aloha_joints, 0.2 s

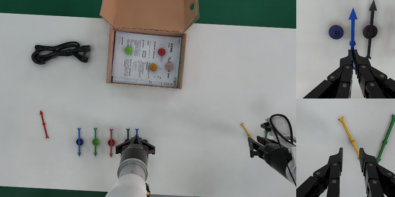R joints -58 46 64 80 -80 -68 114, 400 -306 51, 6 2 -100, 16 -99 -2, 25. L joints 60 -83 -69 -83 87 70 15, 397 77 49, 9 1 -100, 0 100 1, 3. Camera 589 40 835, -7 0 -100, 2 -100 0
[1.045, -1.452, -1.206, -1.447, 1.511, 1.219, 0.265, 0.03, -1.004, 0.805, 1.111, 1.393, -1.403, -1.179, 1.995, 0.26]

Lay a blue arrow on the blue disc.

[1.042, -1.513, -1.209, -1.453, 1.522, 1.219, 0.185, 0.00, -1.029, 0.806, 1.106, 1.166, -1.335, -1.242, 1.932, 0.25]
